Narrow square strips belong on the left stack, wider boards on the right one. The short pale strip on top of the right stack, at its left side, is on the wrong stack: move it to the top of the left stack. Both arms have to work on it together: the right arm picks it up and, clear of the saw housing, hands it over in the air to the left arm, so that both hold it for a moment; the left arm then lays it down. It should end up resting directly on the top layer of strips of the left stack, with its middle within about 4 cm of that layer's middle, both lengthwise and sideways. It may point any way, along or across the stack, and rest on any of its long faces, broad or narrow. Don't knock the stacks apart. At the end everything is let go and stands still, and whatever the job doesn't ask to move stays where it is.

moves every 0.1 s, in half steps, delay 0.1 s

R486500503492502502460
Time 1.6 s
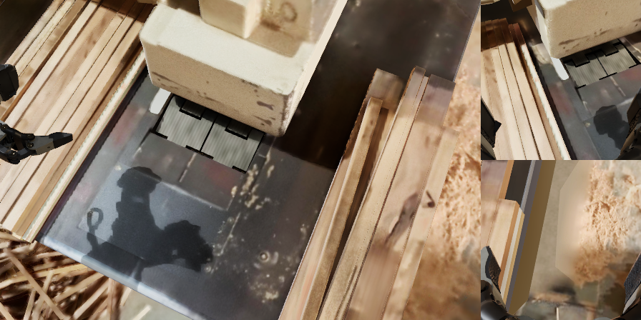C570 R609649301521560577597497476121e587660191 L432640323570526566568503427121e406663218

R473502506485502505460
R450498514477502507460
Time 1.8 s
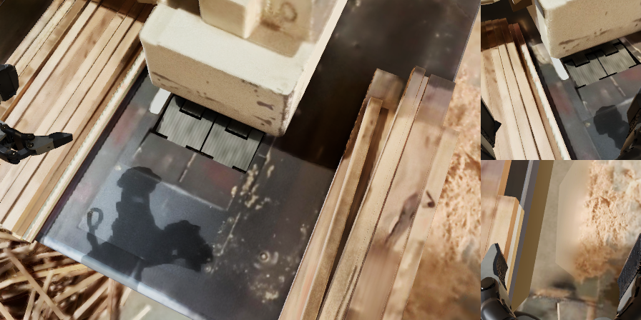C570 R607650301521563574597498475100e588658192 L432640323570526566568503427121e406663218

R438498517469504510460e628360525
R446494513466504503460
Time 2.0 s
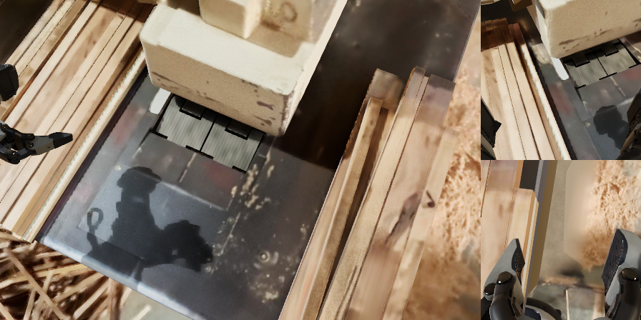C570 R598651302516571568597503475071e595650196 L432640323570526566568503427121e406663218

R467492509465506499474
R454494513468504502490
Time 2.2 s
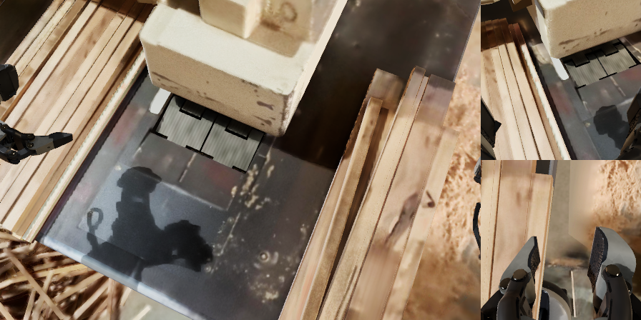C570 R591652303514580558596502473044e605634201 L432640323570526566568503427121e406663218

R448494517468506504500
R468492515482502500500e495412546
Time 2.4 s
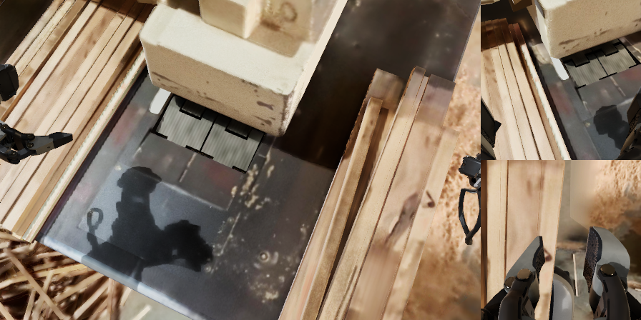C570 R585653304512587547596502471038e608621206 L432640323570526566568503427121e406663218

R467492517484502501500
R448504515475506507500
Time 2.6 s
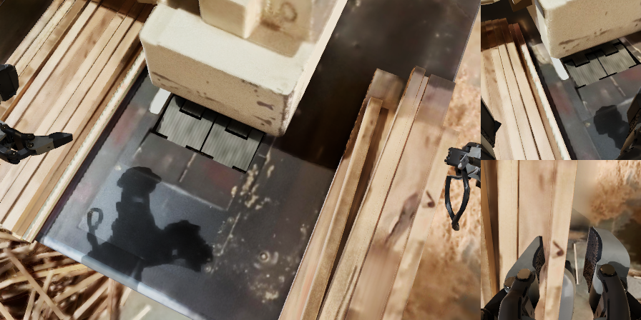C570 R582653305512590541596501471038e606613212 L432640323570526566568503427121e406663218

R450502514481502506500e465440550
R454502515482502504500
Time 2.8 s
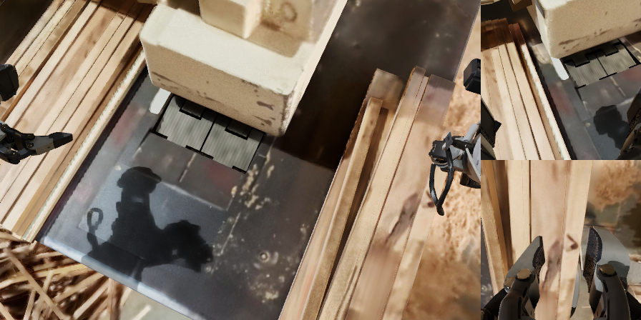C570 R576654306509594532595501469038e603607217 L432640323570526566568503427121e406663218

R446510515477504507500
R442510514479502506500
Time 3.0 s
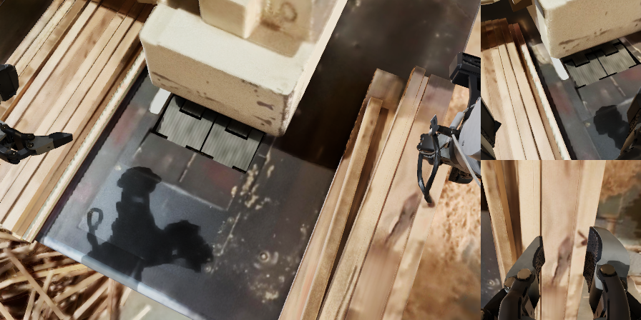C570 R571655307507597525595502468038e599603222 L432640323570526566568503427121e406663218

R444514517482502504500
R444520517483502506500
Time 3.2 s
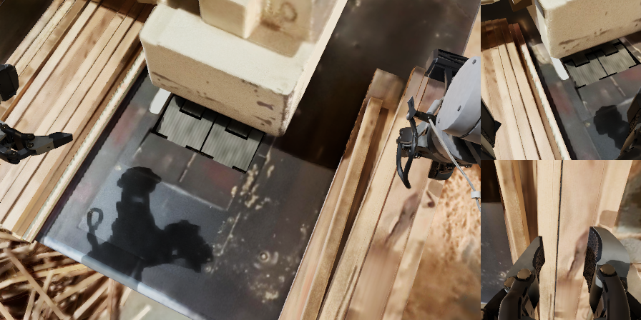C570 R565656308505598518594502467038e593600227 L432640323570526566568503427121e406663218

R444522513485500505500
R467512509492502502500
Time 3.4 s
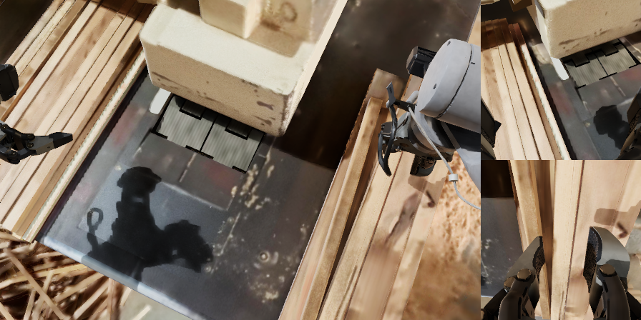C570 R559659309502599512594502467038e587598231 L432640323570526566568503427121e406663218

R475512507
R477516507498500500500e478488511
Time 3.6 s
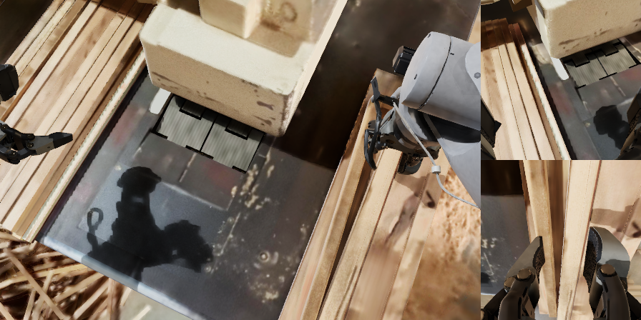C570 R556660310502600510594502466038e584598233 L432640323570526566568503427121e406663218

R475522505e478486511
R487514507
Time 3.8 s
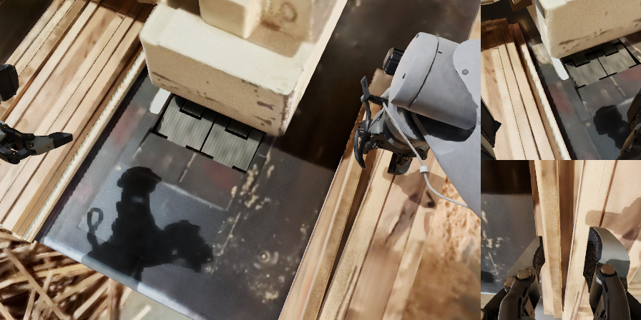C570 R553662310500600509594502466038e582597234 L432640323570526566568503427121e406663218

R489510504
R488510502
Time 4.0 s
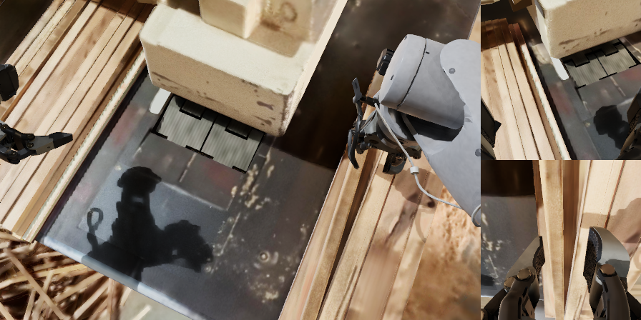C570 R551663311501600509594502466038e580597235 L432640323570526566568503427121e406663218

R488512502498502500500e485486505
R488512502e483480506
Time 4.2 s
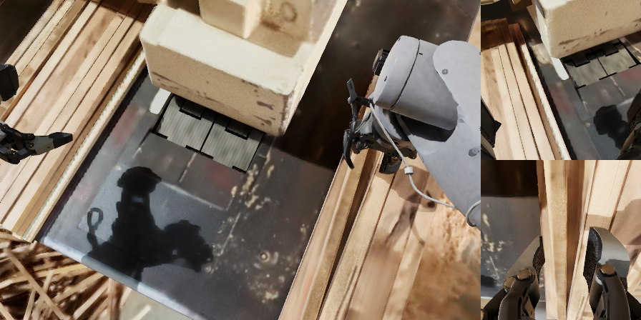C570 R550664311501600508594502466038e579597235 L432640323570526566568503427121e406663218

R497506505
R497504505
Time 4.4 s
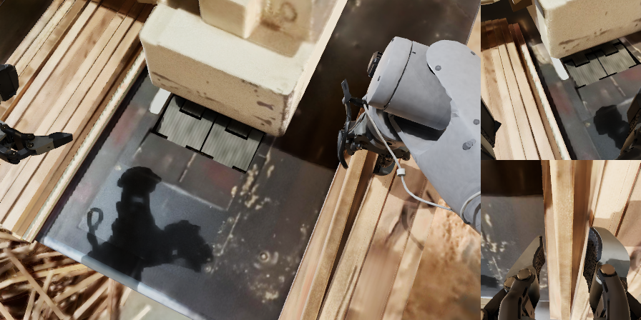C570 R549666311501600508594502466038e578595236 L432640323570526566568503427121e406663218

R496502503
hold
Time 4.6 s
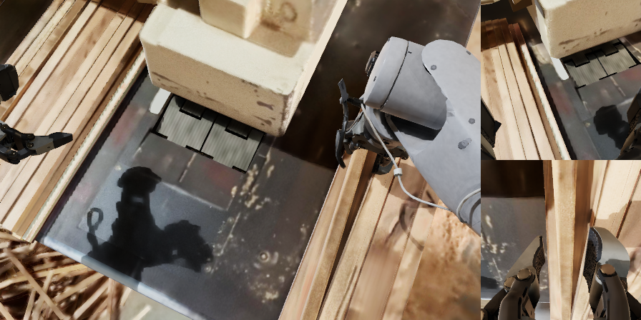C570 R548666312501600508594501466038e577595236 L432640323570526566568503427121e406663218

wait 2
R500520500
R500536500498500500500
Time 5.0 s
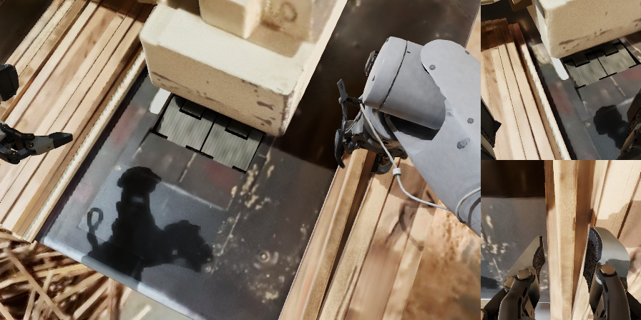C570 R548666312502600508594501466038e577595236 L432640323570526566568503427121e406663218

R500538498
R500528500
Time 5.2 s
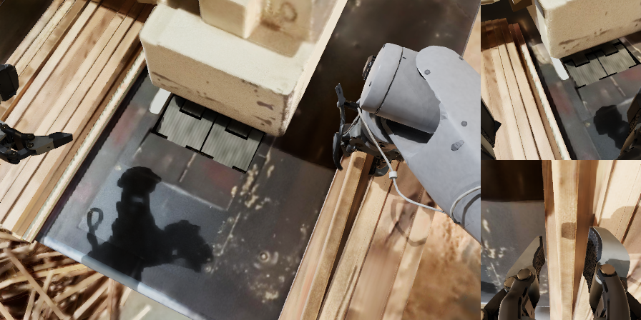C570 R548670312501600508594501466038e577597236 L432640323570526566568503427121e406663218

R500522500e496494501
R500520500e496490501
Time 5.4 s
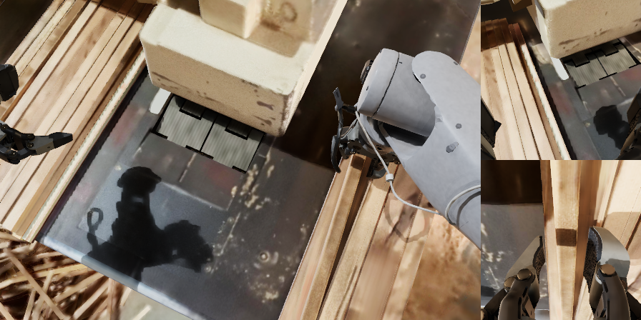C570 R548673312501600507594502466038e576598237 L432640323570526566568503427121e406663218

R506512501
R502510502
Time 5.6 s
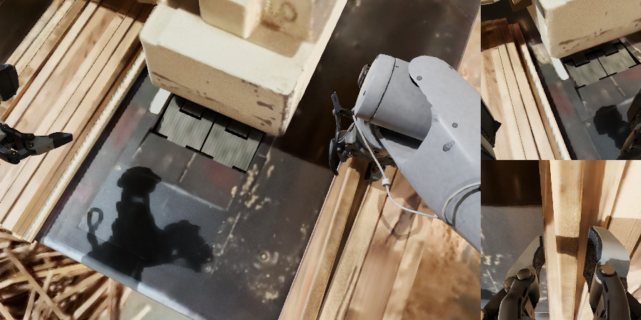C570 R548675312501600507594501466038e576598237 L432640323570526566568503427121e406663218

R500512500
R500516500
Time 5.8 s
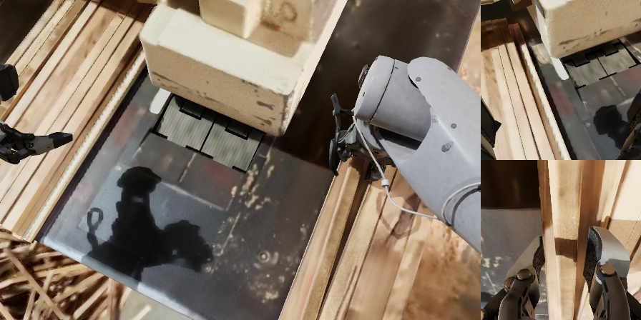C570 R548676312501600507594501466038e576598237 L432640323570526566568503427121e406663218

R500512500
R500506500e498492500
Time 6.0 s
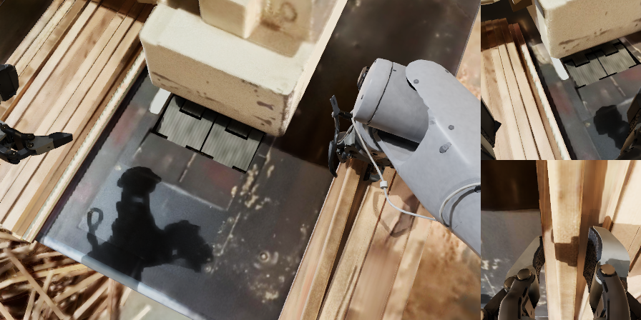C570 R548677312501600507594501466038e576599237 L432640323570526566568503427121e406663218

Re498488500
R505496503
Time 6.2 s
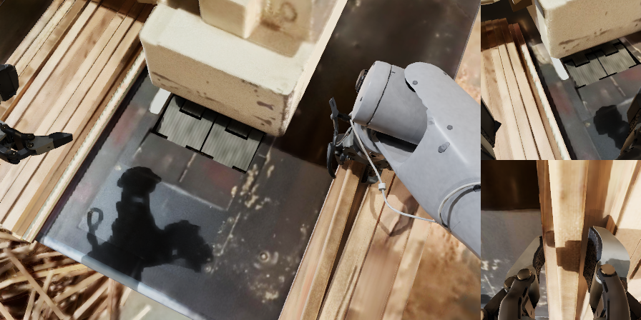C570 R548678311501600507594502466038e575598237 L432640323570526566568503427121e406663218

R503496504
hold
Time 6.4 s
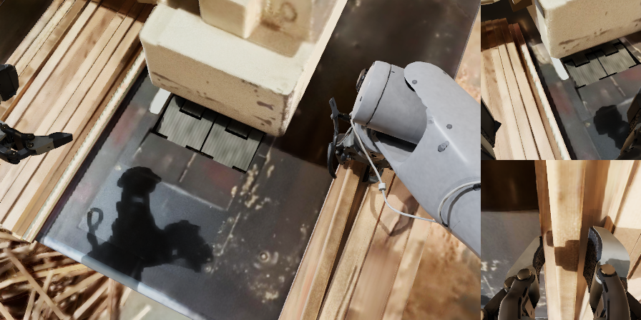C570 R548678312501600507594501466038e575598237 L432640323570526566568503427121e406663218

hold
hold
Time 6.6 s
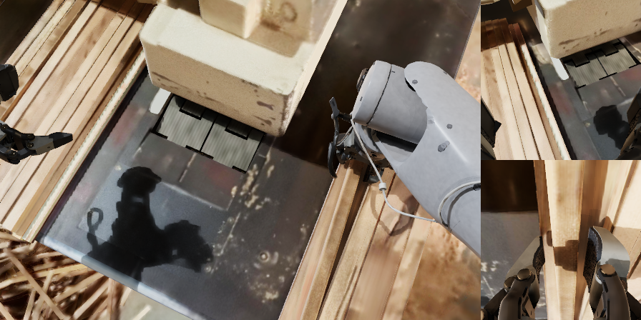C570 R548678312501600507594501466038e575598237 L432640323570526566568503427121e406663218

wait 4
R502500500500498500462 L503500495496500501460
R502500500500498500462 L507498493492502502460
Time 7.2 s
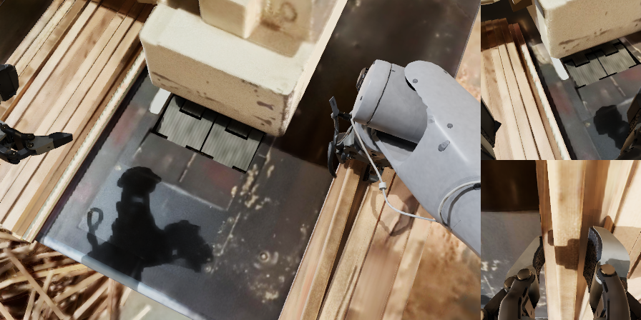C570 R548678312501600507594501466032e575598237 L432640323570527566568503427115e406663218

R502502498500500500475 L515496483484504503460e438464478
R502502498500500500480 L521496473476506505470e417446472
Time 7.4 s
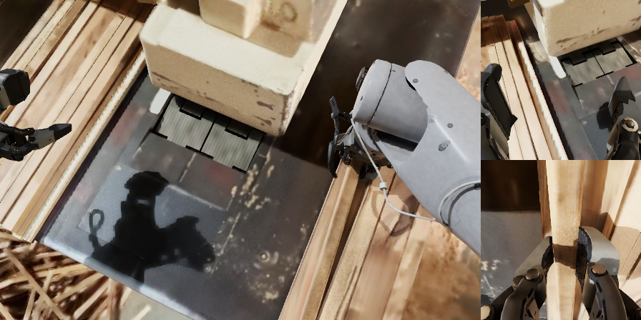C570 R548677312501600507594501466021e575598237 L432639322570529565568500427084e403661217

R498488498501502504480 L527502462469510510483
R495474497504502509480 L529502461467510511493
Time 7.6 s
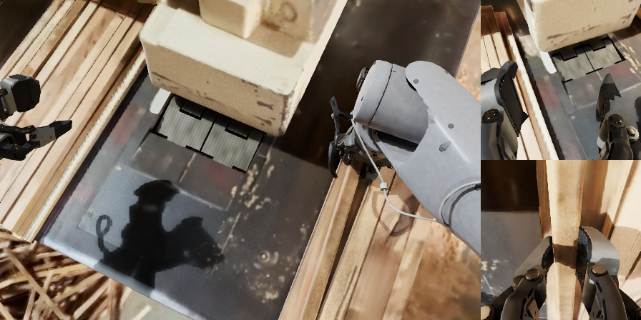C570 R548677312501600507594502466021e576597237 L435639319571536560566493425065e395655215

R478454492508508519490e537474480 L531498461469512508500e423426501
R465442487511514524490e550476474 L529496461469512508500e422416506
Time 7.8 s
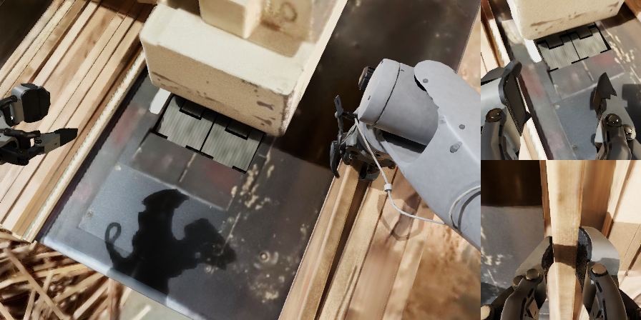C570 R547675311496600509593507464021e578596236 L438638315572545553564486424061e388650215

R478456492507508515490 L515504474479508508500
R469466486508510517490 L518502476481510508500
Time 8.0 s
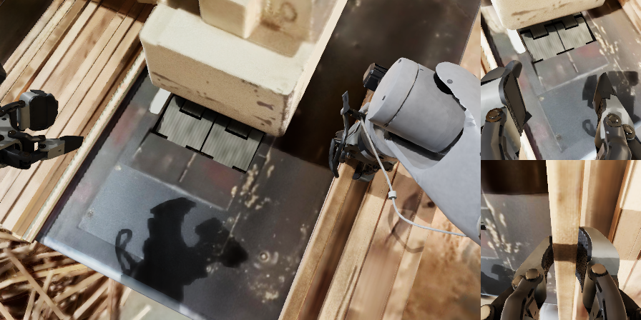C570 R543670310490599513591515461021e583594233 L441638312573551545561480424061e381642216

R449466480511518522490 L524500469473512508500e453430520
R457476480508510519490 L518498478481508506500e457430509
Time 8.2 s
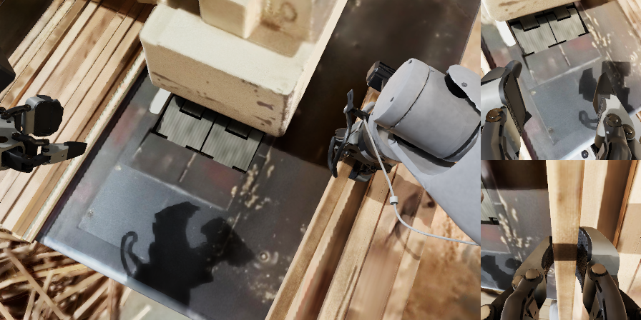C570 R539666309484597517587522456021e586594231 L443638309574556538559475423061e378638218

R468480482508512511490 L516504476479508508500
R451478477512520518490e522462477 L524504467473512508500
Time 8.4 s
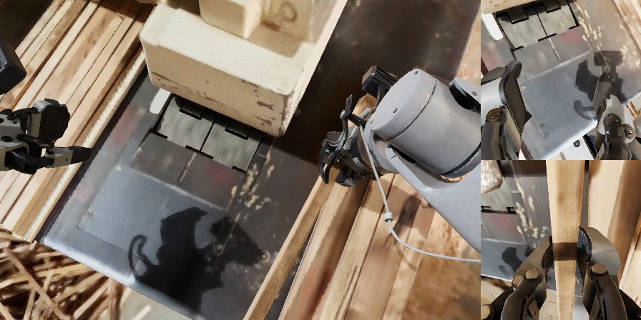C570 R534664307478596520583529453021e588592229 L445638306573560531557470424061e374631219

R463482479510512510490 L518500478483510506500
R465486479510512510490 L518502478482510504500e478440521
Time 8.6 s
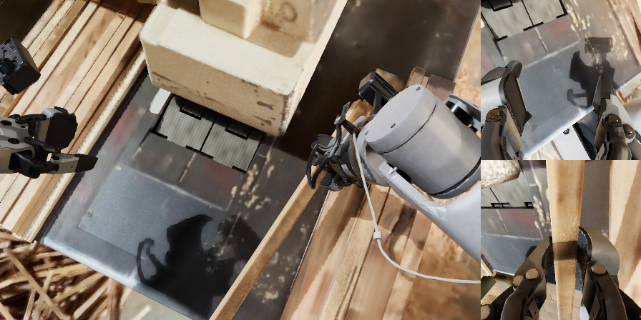C570 R529662305474593526578536449021e590589227 L447638303573564523555465424061e372627222

R446482476514522518490e527518482 L526504468475514505500e475426529
R452488473507512515490e516504489 L518506476481510508500
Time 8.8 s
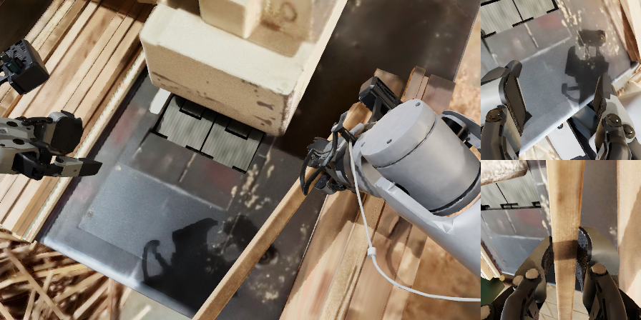C570 R526661304473591532573541445021e592589226 L450638301573566515552460424061e370622224

R454490475509512513490 L518506476481510506500
R447486478515522515490 L526504468475514505500
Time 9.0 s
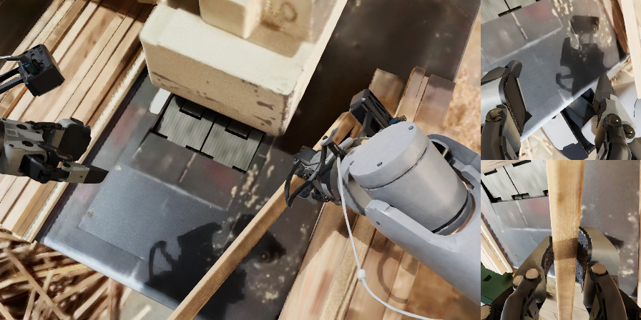C570 R521660302470588536568546443021e594591225 L451638298572569508550456426061e369617228

R450492473509512513490e501488496 L522506477481512506500e494456532
R452494473509512513490e494476499 L523508475483512506500e497454533
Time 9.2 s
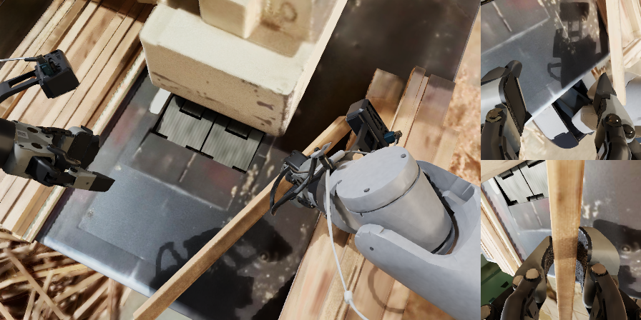C570 R515659299468585543561553440021e595591224 L454638295571570499547451427061e368613231

R447486478517520511490 L530510465476516505500
R451494471510512508490 L522510475480512504500
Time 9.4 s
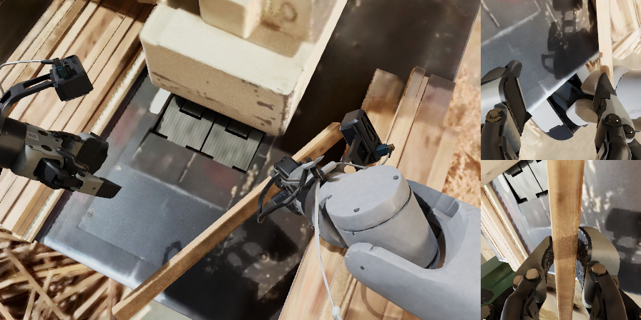C570 R511657298468581549554558439021e594589224 L457639292570571490544446428061e368609235

R447496470510510508490 L525514474481514506500
R440492475517520513490 L536518464476518505500
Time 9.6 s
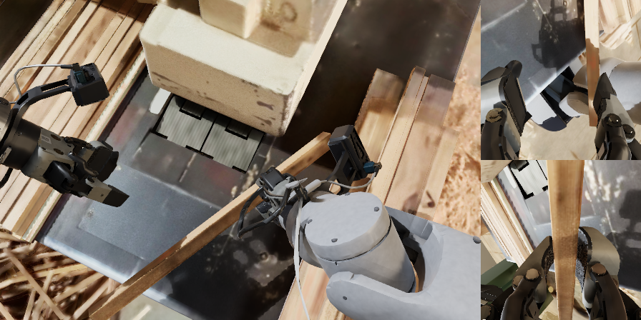C570 R506657296469578554549562439021e593590225 L459640289568571482542442430061e369606239

R443496469510512510490 L527516470482514504500
R458500474505506505490 L529526474484510503500
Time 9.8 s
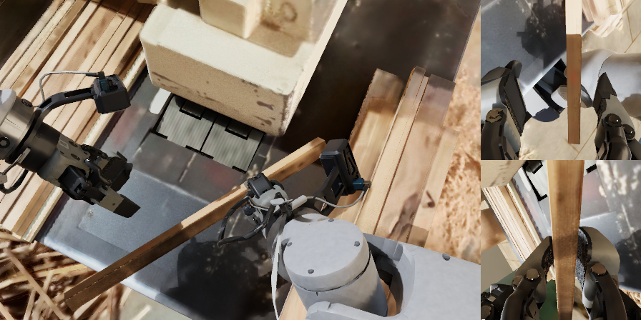C570 R501656294470573561542568439021e591591227 L463641285566570473539437432061e370602244

R471494488507506505490 L537530470484510501500
R471498486505504505490 L534532467484512503500
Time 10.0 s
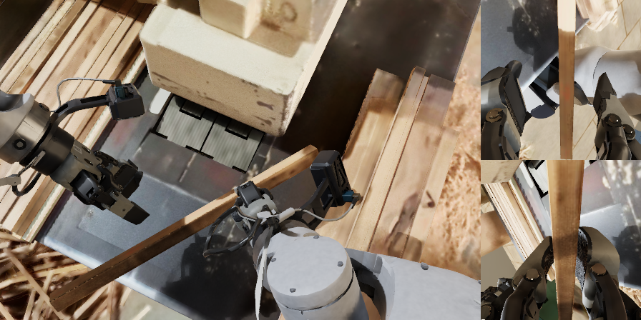C570 R498656293471571564539570440021e589592229 L466643283565569467537434434061e371600247

R480498490 L522522479490508502500
R486498493 L518520486
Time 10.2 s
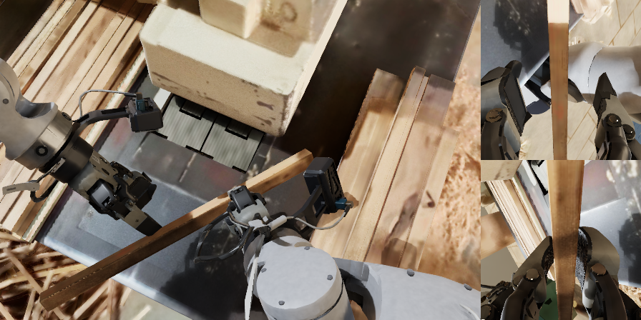C570 R496656292471570565537571440021e588593230 L469646280563568461535431436061e373598250

R493498497 L518520488
R495498497 L515520485
